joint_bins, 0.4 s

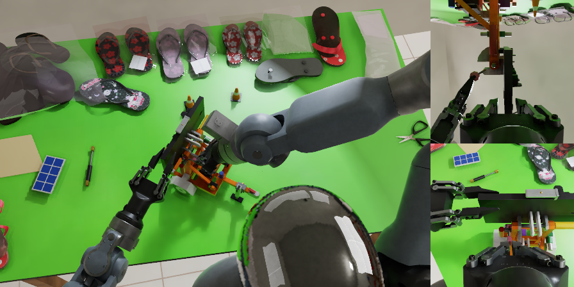R joints -119 -66 84 120 134 -21 29, 404 66 213, 30 39 -87, 78 -62 0, 6. L joints 88 -36 -19 -119 140 25 -8, 422 136 242, 78 -61 13, 62 79 1, 30. Camera -38 104 1206, 43 -8 -90, -18 -98 0

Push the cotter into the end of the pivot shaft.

126 125 127 125 125 131 128 0 128 128 128 128 128 128 128 74
